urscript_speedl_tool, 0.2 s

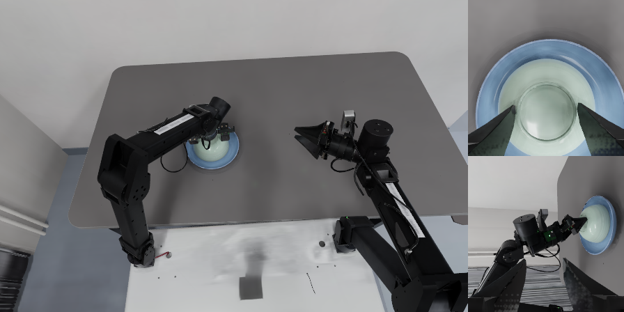R 162 596 393, -86 17 48, 19 98 0, 37. L -104 769 504, -6 91 42, 99 1 12, 61. Camera 843, -2 88 48, 100 2 0

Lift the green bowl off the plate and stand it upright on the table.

speedl(in_tool([0.000, 0.000, 0.000, 0.00, 0.00, 0.00]), a=5) # right
rq_move(154) # right
speedl(in_tool([0.028, 0.001, -0.061, 0.00, 0.00, -0.01]), a=5) # left
rq_move(142) # left
